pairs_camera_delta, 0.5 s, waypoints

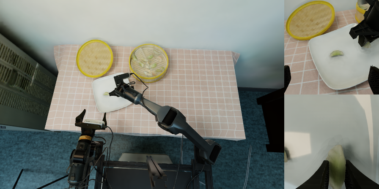R -130 -20 931, -17 1 99, 95 -28 16, 19. L -248 100 788, 5 -76 65, 98 16 10, 99. Camera 917, 0 -32 -95

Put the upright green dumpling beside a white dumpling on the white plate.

R: position x=-2 y=+7 z=+9 rotation rx=-0.6 ry=+0.7 rz=-0.8 grip=+16 | L: position x=+0 y=+0 z=+0
